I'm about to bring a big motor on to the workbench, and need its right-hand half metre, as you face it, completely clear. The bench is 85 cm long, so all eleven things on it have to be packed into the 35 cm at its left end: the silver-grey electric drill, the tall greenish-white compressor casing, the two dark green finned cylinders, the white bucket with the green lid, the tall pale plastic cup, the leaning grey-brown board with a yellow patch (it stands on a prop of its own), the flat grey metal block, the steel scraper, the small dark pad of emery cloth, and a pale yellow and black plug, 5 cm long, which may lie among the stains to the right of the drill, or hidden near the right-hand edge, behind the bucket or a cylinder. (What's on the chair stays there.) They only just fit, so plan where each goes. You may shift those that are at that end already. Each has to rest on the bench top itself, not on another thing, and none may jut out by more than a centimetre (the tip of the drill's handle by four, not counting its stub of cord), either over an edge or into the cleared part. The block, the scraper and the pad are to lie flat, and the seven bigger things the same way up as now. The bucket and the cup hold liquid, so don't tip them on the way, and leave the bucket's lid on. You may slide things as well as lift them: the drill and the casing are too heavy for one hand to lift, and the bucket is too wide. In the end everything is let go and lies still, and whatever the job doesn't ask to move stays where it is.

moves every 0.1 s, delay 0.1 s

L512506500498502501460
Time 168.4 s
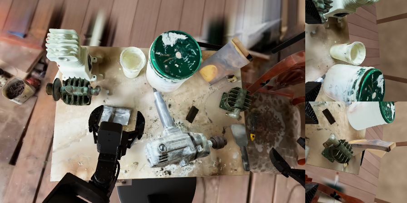C578 R626658246475559577596503529106e621616116 L490658275513559580599499484105e465646157

L523512500496504502460
L531514501495505502460
L533515501494505502473e502507525
L534515501494506501490e502506526
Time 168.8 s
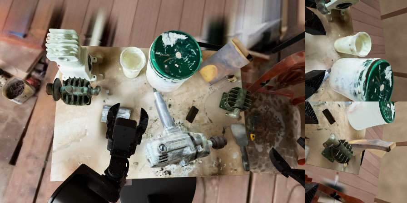C578 R626658246475559577596503529106e621616116 L501664274516565574598501479063e468648163

L531516502495506502500
L533515501495505502500
L534515500494505502500
L534515501494506501500
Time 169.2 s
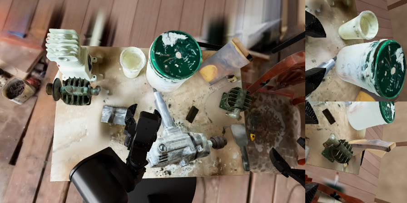C578 R626658246475559577596503529106e621616116 L514670273519571568596502471061e471651173

L532517502494506502500
L532517501494506503500
L534516501494506502500
L533516501494506502500
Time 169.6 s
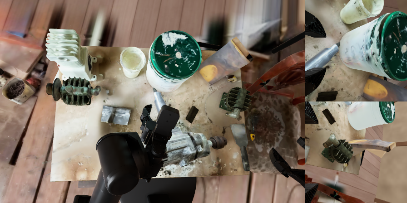C578 R626658246475559577596503529106e621616116 L527677273521577560593503464061e474652184

L533516500494506502500e510499524
L533516500494506502500
L533516500494505502500
L533515500495505502500
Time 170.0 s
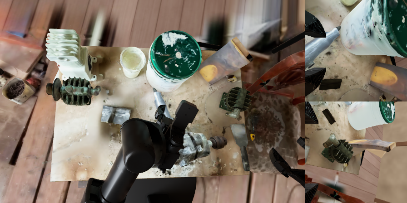C578 R626658246475559577596503529106e621616116 L540684273523583551590502457061e479651193

L533516500495506502500e507495526
L533516500494506503500e505493529
L530517501494506504500
L519509501497503501500
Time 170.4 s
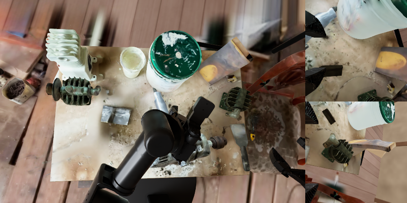C578 R626658246475559577596503529106e621616116 L553691273523588542586501450061e484650201

L516508501498503501500
L518511501497503502500e498492521
L520510500496503501500e497490524
L508507502498502502500
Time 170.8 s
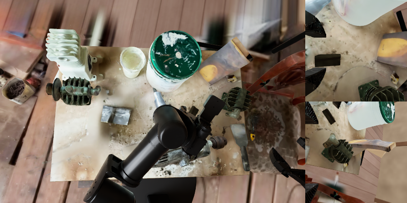C578 R626658246475559577596503529106e621616116 L560694272524590538585500447061e486648208

L507506501
L509507501499502501500e495493514
L509507500e492491517
L504506503499501501500
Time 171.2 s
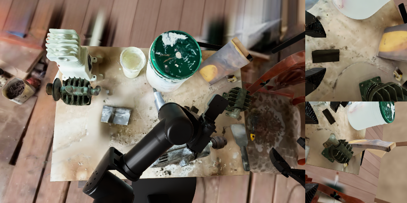C578 R626658246475559577596503529106e621616116 L563697273523590536584500445061e486646213

L505505500
L505504501499501501500
L506504500e493490516
L505504501e490488518
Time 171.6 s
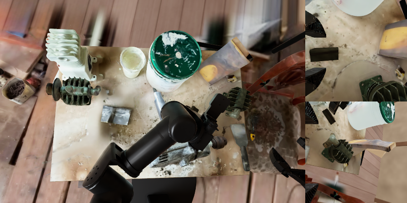C578 R626658246475559577596503529106e621616116 L566699272524591534583499444061e485644216

L500504503
L501502500
hold
hold
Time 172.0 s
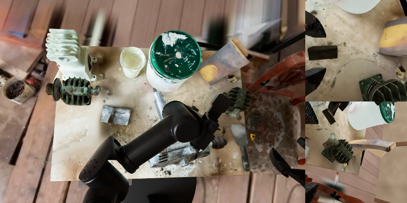C578 R626658246475559577596503529106e621616116 L566699273523591534583500444061e483642219

hold
L501510503
L502520504
L503526503499499500500
L503525503
L502515502e499496506
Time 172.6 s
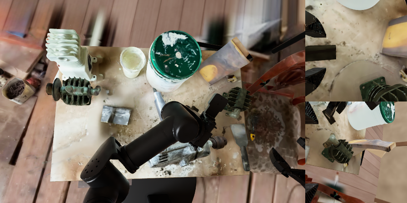C578 R626658246475559577596503529106e621616116 L567709274523591534583499445061e483641220

L501510502e498495508
L500511503
L499509501
L500505500
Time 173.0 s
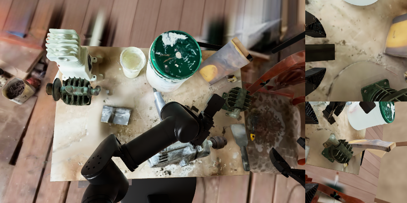C578 R626658246475559577596503529106e621616116 L568713275523591534583499445061e483640221

L501502501500499500460
L501501501500500500460
L500500500500500500460e499497504
L500500500500500500465
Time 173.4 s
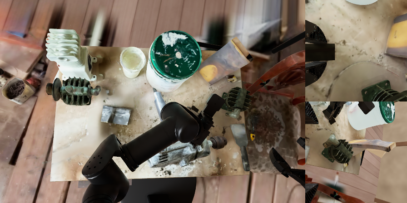C578 R626658246475559577596503529106e621616116 L568713275523591534583499445036e484640221

L499500501500500501465
L499500500500500501465
L499495500
L500491500
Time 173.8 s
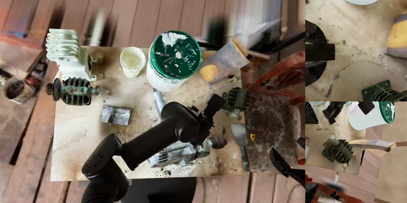C578 R626658246475559577596503529106e621616116 L567713275522592534583500445036e483640222

L501484501
L501479501
L502485501
L501494501e496496505
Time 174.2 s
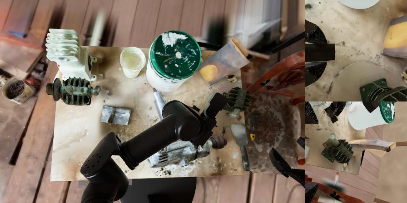C578 R626658246475559577596503529106e621616116 L568707275522591534584500445036e483639223

Le496496504
hold
hold
hold
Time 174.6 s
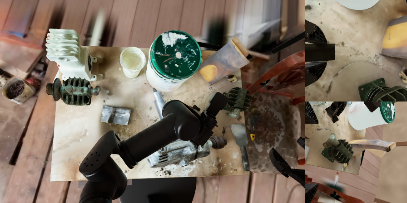C578 R626658246475559577596503529106e621616116 L568707275522591534583500445036e481638224

L492490499500501500490
L483482499500502500490
L477477501501503500490
L476475500501504499490
L475474500500504499490
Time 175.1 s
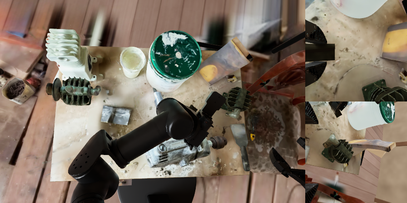C578 R626658246475559577596503529106e621616116 L560699274524591532581499441036e474636224

L475474501500503500490
L475475501501503500490
L474476499501503500490
L471482499501504500490
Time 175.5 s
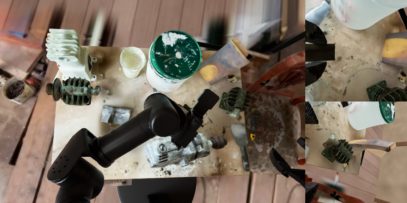C578 R626658246475559577596503529106e621616116 L549689273526592531578499437036e464633224

L469488500501504500490
L466497499500504500490
L466502497500505500490e467483492
L465506496500504501490e466482490
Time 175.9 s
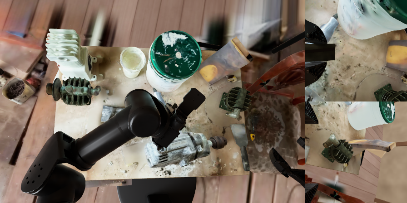C578 R626658246475559577596503529106e621616116 L536687273528591529573499432036e453628221

L465506497501504501490
L467507496500505500490
L466509494499505500490
L467509492500505500490
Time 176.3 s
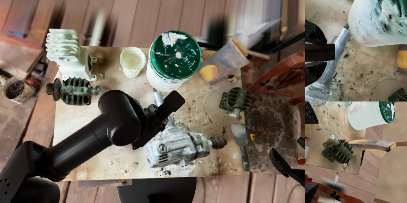C578 R626658246475559577596503529106e621616116 L522690272530591528568499427036e440621216

L467509490500504500490
L468509486499505501490e473477480
L469510484499505501490e475477480
L470509483500505500490
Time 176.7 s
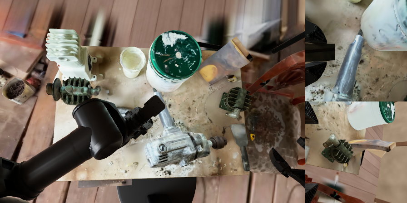C578 R626658246475559577596503529106e621616116 L509693268532591526563500423036e430613208

L471510480500505500490
L471511477499505500490
L473511476499505500490
L473511475499504501490
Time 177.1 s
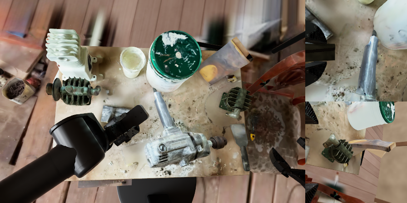C578 R626658246475559577596503529106e621616116 L497696262534591525558501418036e422603199

L474511474498504501490
L474511474498505500490
L473511474499505500490
L473511473499504500490
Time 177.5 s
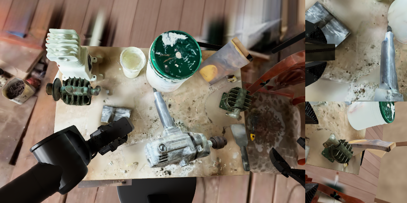C578 R626658246475559577596503529106e621616116 L486699253535591522552501414036e417594191

L474511473498504500490
L472511474498504501490
L471511474499504501490
L472512474499504500490
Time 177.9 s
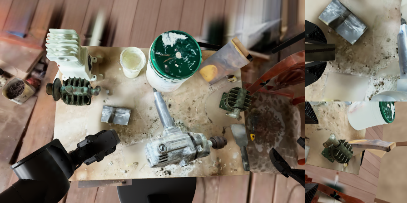C578 R626658246475559577596503529106e621616116 L476703244536591520546501411036e415585185

L474513475498504500490
L482509483
L486509486499502501490
L488509488
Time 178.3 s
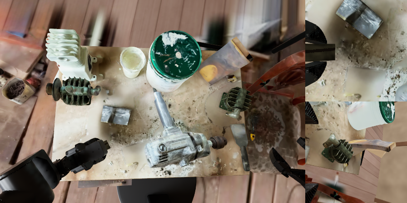C578 R626658246475559577596503529106e621616116 L469706238537591518542501409036e415581183

L487510487499501500490
L489508490
L491506491499501500490
L494507494
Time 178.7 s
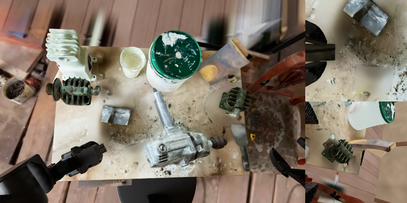C578 R626658246475559577596503529106e621616116 L465709235538591517540500408036e415581182

L497508496
L499508497
L499508498
L499506498
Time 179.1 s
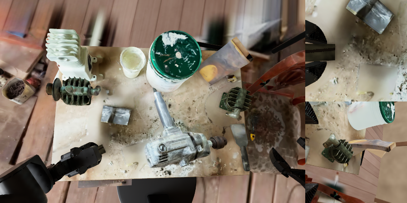C578 R626658246475559577596503529106e621616116 L464711235538591517540500408036e415582183

L499505498
L499504498
L499503498499500501514
L499502498499500501511
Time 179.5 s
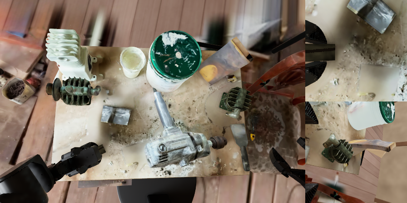C578 R626658246475559577596503529106e621616116 L464713234537591516540500408036e415583183

L501501499500500500509
hold
hold
hold
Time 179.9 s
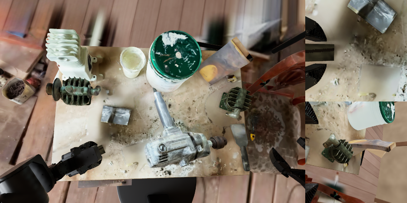C578 R626658246475559577596503529106e621616116 L464713234537591516540500408045e415582183

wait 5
L500485505500503500500
L501471510500505501500
L505470524501508503500
L511478529501510503500
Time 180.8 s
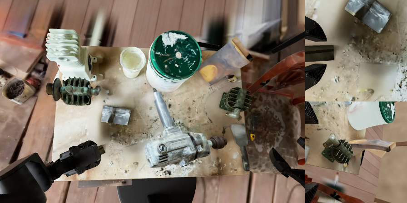C578 R626658246475559577596503529106e621616116 L464706236536593512534499406045e415581183

L515484535501512502540
L515488535501512502540
L514491537501512503540
L513494536501512504523
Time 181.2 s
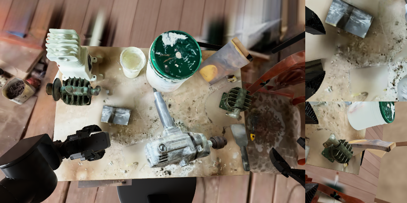C578 R626658246475559577596503529106e621616116 L470702248534594505516499401084e416588188

L515494537501511503511
L515495536501511503500
L508496524501506501500
L507497520500505501500
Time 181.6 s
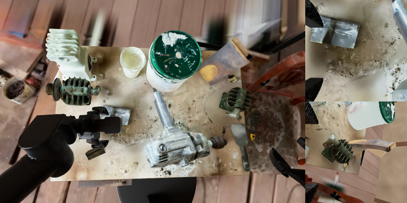C578 R626658246475559577596503529106e621616116 L476700260531595501501501400095e419599195

L506498520500507502500
L510497522501507501500
L504498514500504501500
L504500511500503501500
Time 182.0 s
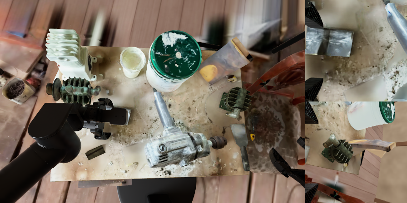C578 R626658246475559577596503529106e621616116 L479700267528596498493500400095e422604200

L503502510500504501500
L504501510500504501500
L502501509
L503500508500502501500e505509504
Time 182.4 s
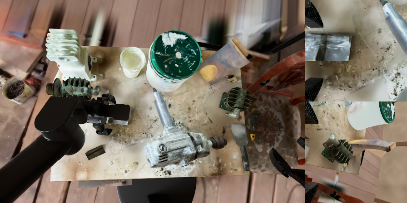C578 R626658246475559577596503529106e621616116 L480701270527596497488500401095e424607203

L502500507e505508503
L504501506500502500500
L502502506
L501500505
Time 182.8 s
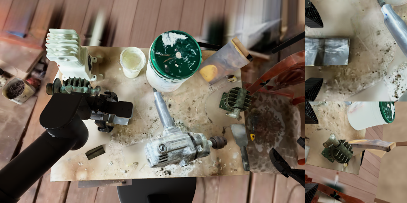C578 R626658246475559577596503529106e621616116 L482702272526597496485500401095e426609204

L500499503
L499498501
hold
hold
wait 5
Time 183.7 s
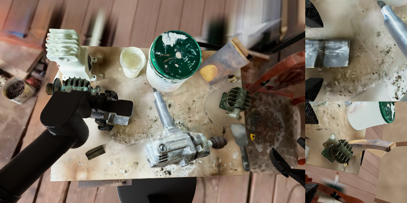C578 R626658246475559577596503529106e621616116 L481702273526597496485500401095e427610205

L502510500
L503520499
L503528497
L502529496
L501519497
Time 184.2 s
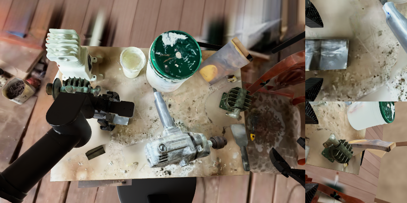C578 R626658246475559577596503529106e621616116 L483710273526596496485500401095e429613206

L500514497
L500513499
L501512498
L500508499
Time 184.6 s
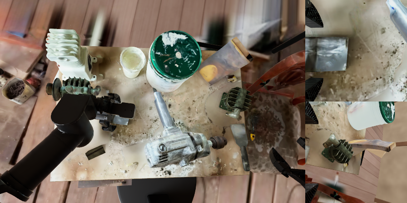C578 R626658246475559577596503529106e621616116 L483714272526596496485500401095e430615206

L500504499500499501460
L499503499500499501460
L501502498500500500460
L500502498500500500460
